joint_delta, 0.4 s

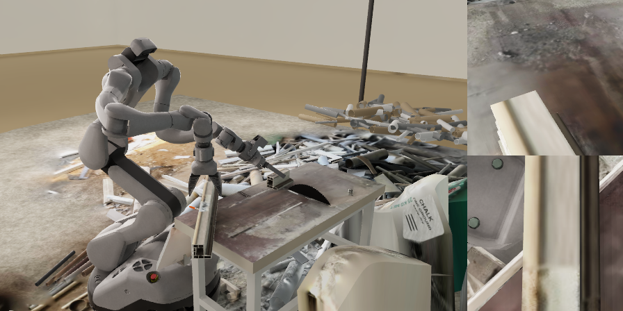R joints 15 -67 -82 -132 3 -43 72, 365 -147 80, -7 19 -98, 94 33 -1, 119. L joints 50 -25 9 -104 -9 39 63, 579 227 68, 58 54 -62, 68 -73 0, 119. Camera 1022 -1606 833, -32 88 -34, 94 34 0

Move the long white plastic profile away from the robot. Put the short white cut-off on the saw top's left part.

R494542453514504469438471 L447506471639517373503498
